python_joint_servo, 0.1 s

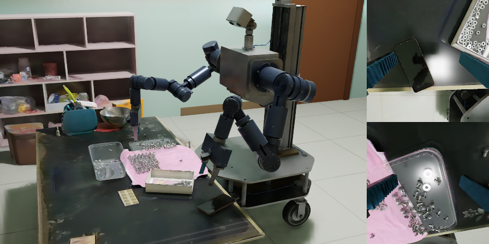R joints 157 -106 61 40 22 -105 -128, 521 -255 57, 1 2 -100, -35 -94 -2, 92. L joints -107 -77 115 -135 -17 127 -36, 395 419 112, 30 -4 -95, -2 -100 3, 91. Camera 958 1674 848, -33 -88 -34, -94 35 0
right.servo_j([2.742, -1.848, 1.068, 0.704, 0.377, -1.828, -2.227])
right.gripper.move(0.092)
left.servo_j([-1.869, -1.342, 2.008, -2.357, -0.297, 2.220, -0.629])
left.gripper.move(0.091)

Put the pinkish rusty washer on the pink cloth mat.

right.servo_j([2.754, -1.869, 1.072, 0.670, 0.368, -1.822, -2.231])
